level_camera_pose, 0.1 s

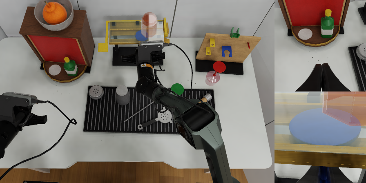R 18 845 559, -7 29 95, 100 0 8, 7. L -339 742 277, 11 58 81, 99 1 -14, 0. Camera 1001, 0 92 39, 100 0 0
R504711390493529595600500508007 L415686319511558581599501486000

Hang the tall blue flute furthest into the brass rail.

R496712390494530595600500506000
